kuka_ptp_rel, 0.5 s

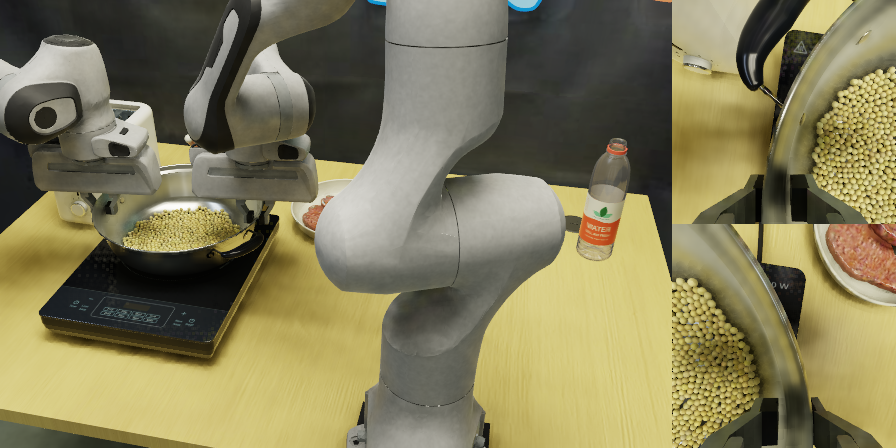R joints 24 10 19 -143 1 147 79, 320 -61 116, -12 -2 -99, 14 -99 0, 11. L joints -11 -7 -23 -167 -8 161 10, 286 193 119, 0 0 -100, 14 -99 0, 11. Camera -612 -403 745, 82 18 -55, 22 -98 0

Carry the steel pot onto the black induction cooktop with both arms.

R: PTP_REL {A1 -0.43, A2 -1.33, A3 0.15, A4 0.23, A5 1.02, A6 -1.35, A7 -2.59}
R: GRIP(40.6)
L: PTP_REL {A1 -0.58, A2 -2.49, A3 -0.06, A4 -0.25, A5 -1.68, A6 -2.16, A7 1.00}
L: GRIP(37.3)
